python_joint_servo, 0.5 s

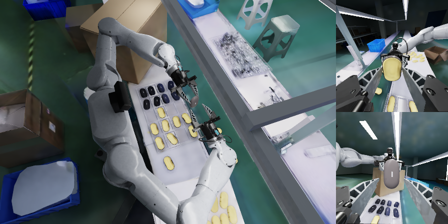R joints -26 -35 6 -89 89 -26 67, 374 -19 349, -14 95 28, 99 13 6, 60. L joints -33 -17 33 -124 -85 10 -27, 366 21 369, 26 -90 -34, -97 -25 -7, 45. Camera 96 -401 1087, 16 48 -86, 95 -32 0
right.servo_j([-0.451, -0.616, 0.101, -1.561, 1.552, -0.446, 1.166])
right.gripper.move(0.060)
left.servo_j([-0.572, -0.300, 0.571, -2.167, -1.475, 0.167, -0.479])
left.gripper.move(0.045)

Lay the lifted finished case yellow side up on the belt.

right.servo_j([-0.433, -0.591, 0.114, -1.566, 1.569, -0.425, 1.182])
left.servo_j([-0.601, -0.265, 0.560, -2.169, -1.480, 0.200, -0.514])
left.gripper.move(0.038)
